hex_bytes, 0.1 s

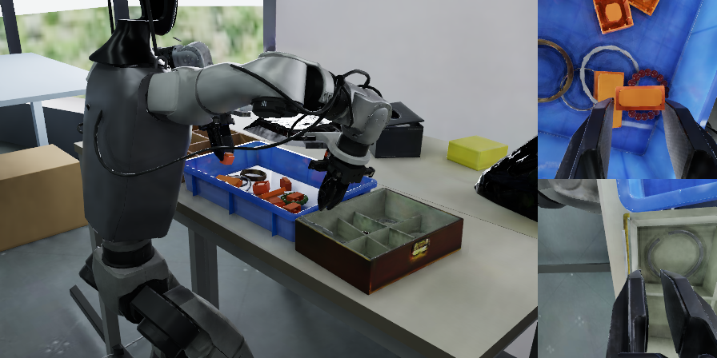R 95 356 775, -30 95 14, 80 17 57, 12. L -91 367 1057, 26 90 -36, -43 -23 -87, 31. Camera 454, 0 37 93, 100 0 0

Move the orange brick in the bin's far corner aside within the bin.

800800800800800800DC781D8118107F47F5846FFF
